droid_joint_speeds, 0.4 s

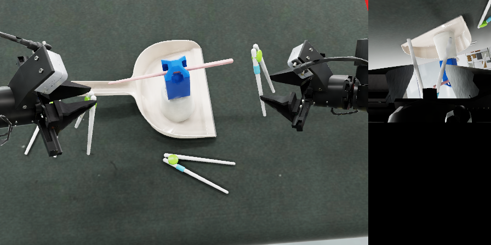R joints -7 132 99 -25 -57 -44, 531 -166 111, 36 80 -48, -85 50 19, 53. L joints 5 123 106 -50 56 60, 489 150 214, 28 -81 -51, 93 36 -6, 21. Camera 264 18 707, 33 -3 -94, -8 -100 0

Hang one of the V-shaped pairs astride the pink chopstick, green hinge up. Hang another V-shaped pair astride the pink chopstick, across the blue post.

[0.01, 0.24, 0.29, 0.12, -0.37, -0.23, 0.60, 0.09, 0.27, 0.43, 0.06, 0.46, -0.02, 1.00]
